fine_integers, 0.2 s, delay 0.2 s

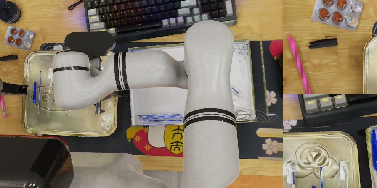R 213 -17 37, 0 1 -100, -3 -100 -1, 2. L 219 239 36, 0 -1 -100, -2 -100 1, 2. Camera 145 -202 862, 8 15 -99, 0 -99 -15
21322,-1672,3734,-31355,451,-18,207,21926,23946,3615,31359,-369,-55,193

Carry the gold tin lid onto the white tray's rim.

21548,-3201,5760,-31371,488,-73,0,22086,22485,5619,31360,-400,-53,0
